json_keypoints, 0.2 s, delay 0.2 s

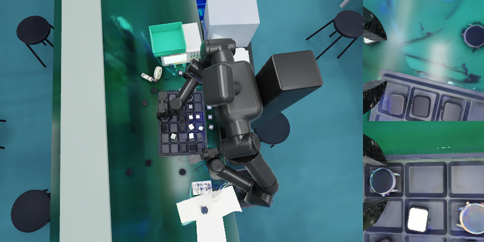R 311 -105 31, -1 1 -100, -99 12 1, 58. L 79 221 73, 0 1 -100, 10 -99 -1, 66. Camera 266 296 1483, -4 -24 -97, -99 16 1
{"right": {"points": [311.2, -105.9, 150.8, 349.1, -109.2, 30.6, 272.1, -99.9, 31.1]}, "left": {"points": [78.6, 220.2, 192.7, 83.0, 178.4, 72.4, 74.2, 263.8, 73.0]}}

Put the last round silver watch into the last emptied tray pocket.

{"right": {"points": [312.9, -106.4, 145.8, 351.7, -110.8, 25.8, 274.2, -102.0, 25.8]}, "left": {"points": [78.4, 220.3, 192.5, 83.0, 178.5, 72.2, 74.0, 264.1, 72.9]}}
